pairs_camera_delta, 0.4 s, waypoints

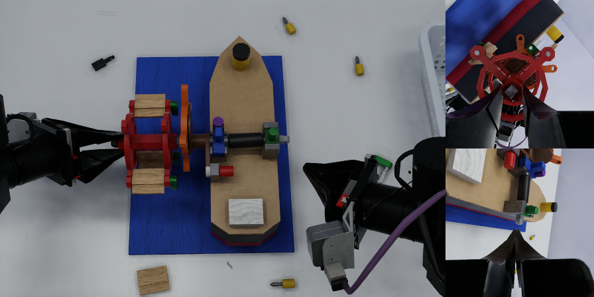R 116 32 753, -85 -18 50, -16 -81 -57, 0. L -151 -7 810, 70 -27 66, -1 -93 -38, 22. Camera 860, 1 -37 -93

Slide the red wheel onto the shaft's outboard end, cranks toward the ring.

R: position x=+0 y=+0 z=+0 | L: position x=+10 y=-2 z=+2 rotation rx=+1.1 ry=-0.5 rz=+0.1 grip=-22
